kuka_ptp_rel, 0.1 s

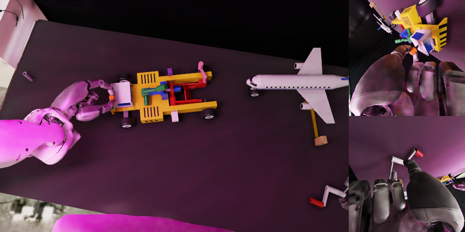R joints 145 -72 -114 98 -73 -32 0, 309 -467 43, 4 16 -99, -92 38 2, 37, tips -50 -73 200, -47 -120 199, -26 -78 97, -6 -81 91, 13 -87 80. L joints 102 -55 -60 101 -25 -48 16, 460 210 117, 29 -71 -65, 87 48 -13, 12, tips -46 88 189, -47 109 191, -28 80 95, -8 83 91, 11 89 80. Camera 220 2 802, 30 5 -95, 16 -99 0

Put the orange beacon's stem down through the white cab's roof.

R: GRIP(36.3)
L: PTP_REL {A1 -0.31, A2 0.08, A3 0.13, A4 -0.21, A5 0.07, A6 -0.03, A7 0.18}
L: GRIP(0.0)
